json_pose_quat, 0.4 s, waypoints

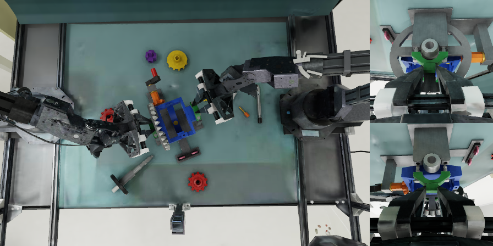R -8 -62 151, -21 53 -82, -94 -35 2, 19. L -63 82 140, 17 -55 -82, 94 33 -2, 19. Camera -161 -10 797, 16 -2 -99, -2 -100 2
{"right": {"position": [-0.008, -0.062, 0.151], "rotation": [0.164, -0.783, 0.546, 0.250], "gripper": 0.019}, "left": {"position": [-0.063, 0.082, 0.140], "rotation": [0.241, 0.549, 0.779, -0.184], "gripper": 0.019}}

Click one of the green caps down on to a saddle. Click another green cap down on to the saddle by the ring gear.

{"right": {"position": [-0.006, -0.068, 0.147], "rotation": [0.159, -0.785, 0.545, 0.248], "gripper": 0.007}, "left": {"position": [-0.064, 0.082, 0.139], "rotation": [0.238, 0.548, 0.782, -0.180], "gripper": 0.008}}
